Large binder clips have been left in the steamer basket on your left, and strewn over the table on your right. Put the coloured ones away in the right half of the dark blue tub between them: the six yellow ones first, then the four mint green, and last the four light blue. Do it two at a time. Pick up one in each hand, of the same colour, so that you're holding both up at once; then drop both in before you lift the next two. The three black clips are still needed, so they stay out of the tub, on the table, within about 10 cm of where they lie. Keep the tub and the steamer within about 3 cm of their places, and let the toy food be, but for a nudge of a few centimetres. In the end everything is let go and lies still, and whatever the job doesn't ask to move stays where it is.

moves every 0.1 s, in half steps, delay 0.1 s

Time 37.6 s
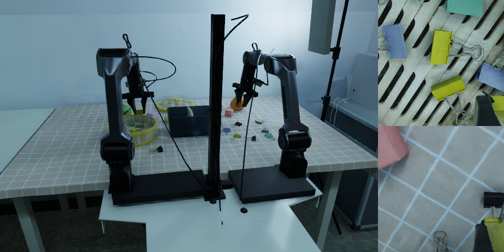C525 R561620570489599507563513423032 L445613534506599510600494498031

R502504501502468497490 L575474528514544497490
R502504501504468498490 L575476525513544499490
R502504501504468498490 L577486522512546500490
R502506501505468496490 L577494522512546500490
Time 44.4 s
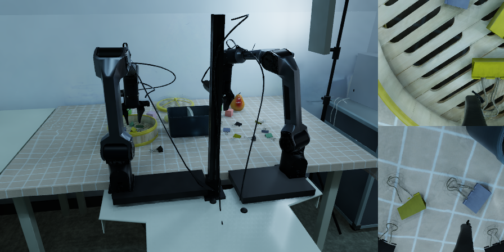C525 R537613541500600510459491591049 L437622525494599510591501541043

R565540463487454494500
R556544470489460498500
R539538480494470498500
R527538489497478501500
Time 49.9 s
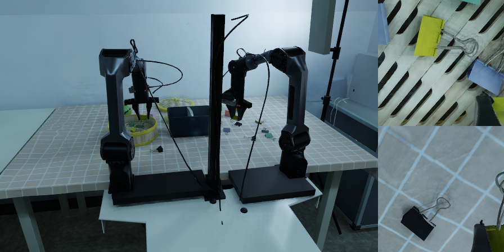C525 R549620532503600501435501576033 L450618532503600507600497507031

R504482493 L507482500
R503488495 L504484498
R503488495 L503486499
R503486495 L503486499
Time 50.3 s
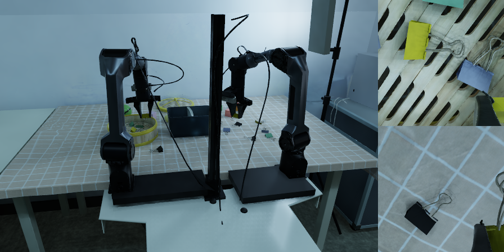C525 R550620532503600501435502576033 L450618532504600507600496506031

R502488497 L503488499
R501492498 L503492499
L503496499
hold
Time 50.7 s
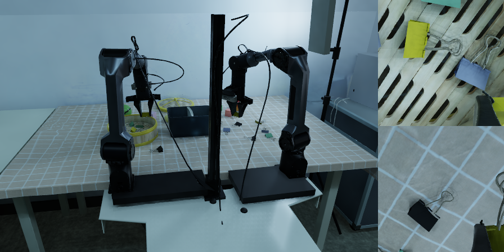C525 R550618531503600501435502576033 L450616532504600507600496505031

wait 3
R489492505502506501490
R480486513505512503490
R461478527508526505490
R444476535511534505490
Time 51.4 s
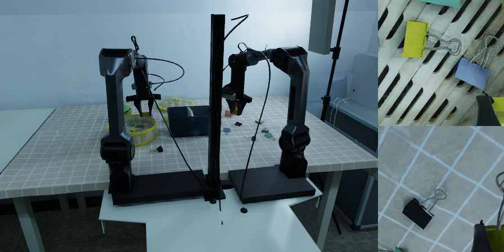C525 R548616533502600503437499578033 L451616532504600507600496505031

R432484542511542505490
R431492543511544505490
R432502546511546505490
R430506548510546507490
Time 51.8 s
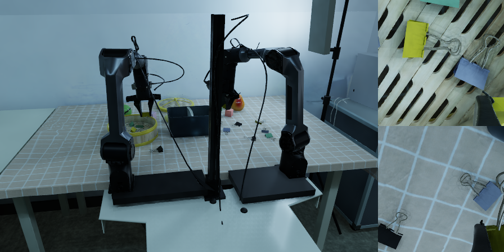C525 R536611540498599510455490589033 L451616532504600507600496505031

R429510549512546508490
R428510551512546508490
R430522552512544508490
R434534550511542509490
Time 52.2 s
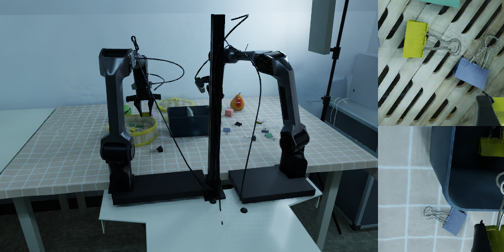C525 R524612547497599517479483596033 L451616532504600507600496505031

R455558540507532504490
R468576534505522503490
R481580526504510501490
R490578519
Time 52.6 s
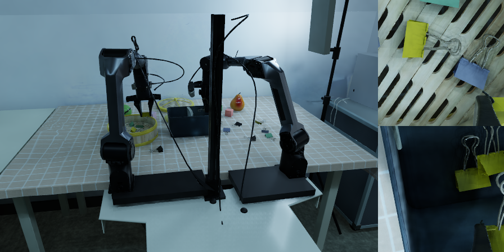C525 R518620552498598519495481598033 L451616532504600507600496505031

R494558513503502499514 L509492504504506501490
R495538508502502501510 L519484508508512498490
R496506507502502501505 L539472514512526496490
R498484503 L553464518515538495490
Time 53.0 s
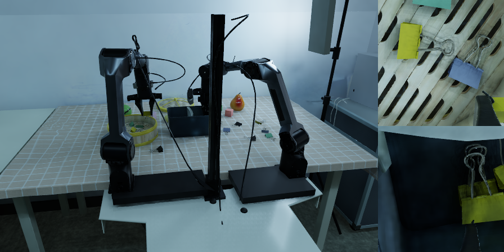C525 R517627553499598520496480598043 L453615532505599509600495501031

R499458502 L564466523515546495490
R501436498 L568470523514548497490
R518428498503498499500 L570478522511548498490
R535432501503496499500 L568488521508548498490
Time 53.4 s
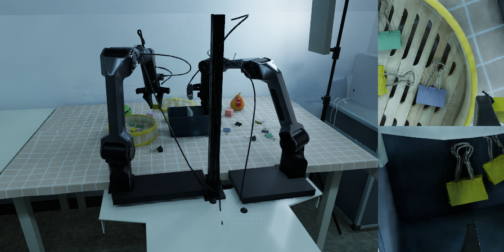C525 R517621553499598521497479598043 L463608536511598517597494476031

R554456509501492498500 L569500519507548500490
R572478518499492497500 L569506519507548500490
R581494522498490496509 L571510520507548500490
R583504519496490495509 L570510524507548500490
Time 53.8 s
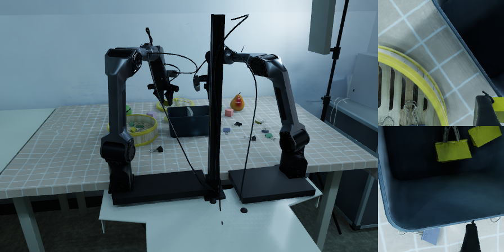C525 R526612555499598521492479597045 L475606539516597519587495450031

R583506519497488498500 L570510524509548501490
R581506519498488499500 L570510524510548499490
R578504523500488500500 L571510523512548500490
R576504526501488498500 L571512523512548500490
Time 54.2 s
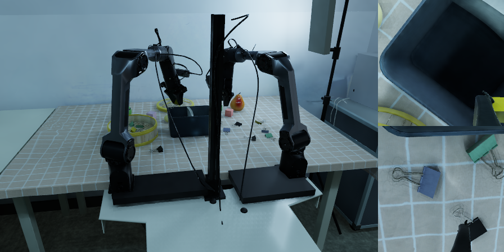C525 R540612557500598518486483597051 L487606543522596519570498428031

R576504526501488498500 L572510526513548502490
R576504526501488498500 L572510526514548500490
R577504524501488498500 L570510524516548501490
R577504524500488500500 L570510524516546501490
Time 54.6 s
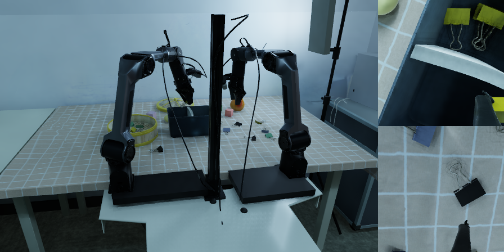C525 R554612561501599516479484596051 L499606547527594520547504412031

R579504525500490500500 L572514526518546502490
R579504525501490498500 L573518527519546500490
R578504523501488498500 L561542523513538502490
R578504523499488497500 L551562521509528501490
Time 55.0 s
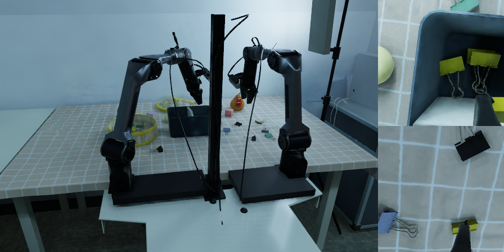C525 R567612565500599516473485595051 L510608550532593520523513404031

R577508524498488499500 L534582517503516502490
R577514524497488498500 L522592514498508503490
R562542519488490500500 L512588510495502504490
R547564512482494498500 L507584507492500504490
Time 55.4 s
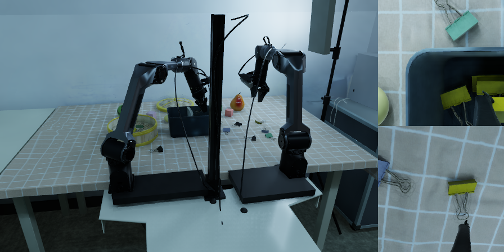C525 R580612569500599516467485593051 L516619552533593518513515402031

R526580505477496499500 L505560503495500504514
R511586502477498499500 L505540503496500502512
R503570499481500500500 L502506501500500500507
R501554498486502500500 L497484501
